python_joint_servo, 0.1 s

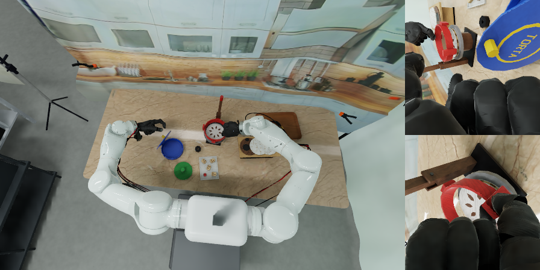R joints -11 -54 -16 -73 -83 -30 -29, 517 -70 147, 25 -4 -97, -12 -99 1, 6, tips -19 -123 184, -6 -142 191, -24 -119 108, -11 -113 98, 0 -120 88. L joints 54 -26 -44 -63 -39 -12 -55, 459 316 221, -29 -95 -13, 69 -11 -71, 42, tips -51 126 202, -40 172 197, -32 128 106, -16 126 95, -5 130 83. Camera -38 54 1332, 40 2 -92, 9 -100 1
right.servo_j([-0.184, -0.951, -0.278, -1.270, -1.454, -0.518, -0.498])
right.gripper.move(0.006)
right.move_thumb(-0.019, -0.123, 0.184)
right.move_index(-0.006, -0.142, 0.191)
right.move_middle(-0.024, -0.119, 0.108)
right.move_ring(-0.011, -0.113, 0.098)
right.move_little(0.000, -0.120, 0.088)
left.servo_j([0.939, -0.460, -0.763, -1.094, -0.676, -0.217, -0.961])
left.gripper.move(0.042)
left.move_thumb(-0.051, 0.126, 0.202)
left.move_index(-0.040, 0.172, 0.197)
left.move_middle(-0.032, 0.128, 0.106)
left.move_ring(-0.016, 0.126, 0.095)
left.move_little(-0.005, 0.130, 0.083)

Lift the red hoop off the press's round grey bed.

right.servo_j([-0.172, -0.944, -0.272, -1.280, -1.446, -0.527, -0.492])
right.gripper.move(0.000)
left.servo_j([0.951, -0.447, -0.764, -1.116, -0.684, -0.201, -0.944])
left.gripper.move(0.045)
left.move_index(-0.039, 0.172, 0.197)
